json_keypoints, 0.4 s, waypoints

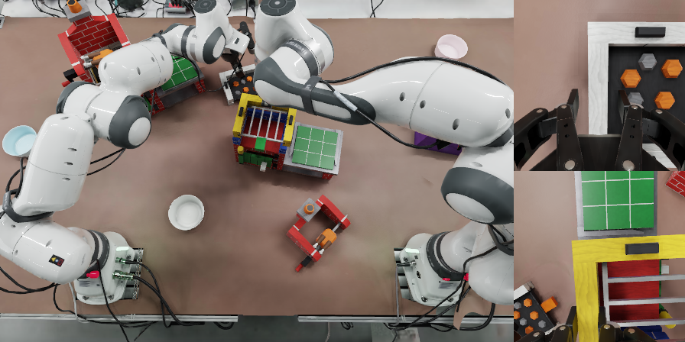R 428 -3 262, -1 0 -100, -98 19 1, 23. L 706 102 38, 8 -24 -97, -95 -31 0, 48. Camera -68 31 1063, 32 0 -95, 1 -100 0
{"right": {"points": [428.4, -3.2, 381.9, 448.6, -6.8, 261.7, 406.5, 1.2, 262.1]}, "left": {"points": [696.8, 130.7, 154.5, 674.0, 91.4, 38.4, 738.8, 112.7, 38.4]}}

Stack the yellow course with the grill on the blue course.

{"right": {"points": [433.7, 4.2, 372.7, 443.9, 1.2, 252.8, 424.3, 5.3, 252.7]}, "left": {"points": [696.8, 130.8, 154.6, 674.1, 91.3, 38.5, 738.8, 112.7, 38.5]}}
